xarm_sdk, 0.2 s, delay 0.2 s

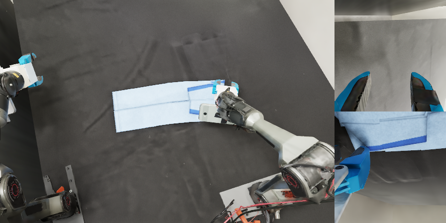R 388 -251 28, 54 -13 -83, 21 98 -1, 36. L 440 402 141, 58 12 -81, 80 14 59, 56. Camera -23 -18 952, 33 -1 -94, -6 -100 -1
right.set_servo_cartesian([388.5, -250.5, 28.5, -179.0, 33.7, 168.5])
right.set_gripper_position(228)
left.set_servo_cartesian([439.6, 402.3, 141.2, 144.0, -0.6, 100.7])
left.set_gripper_position(354)

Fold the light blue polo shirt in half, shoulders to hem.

right.set_servo_cartesian([386.2, -255.7, 24.3, -178.1, 34.0, 168.9])
right.set_gripper_position(94)
left.set_servo_cartesian([439.5, 402.2, 141.1, 144.0, -0.6, 100.7])
left.set_gripper_position(360)
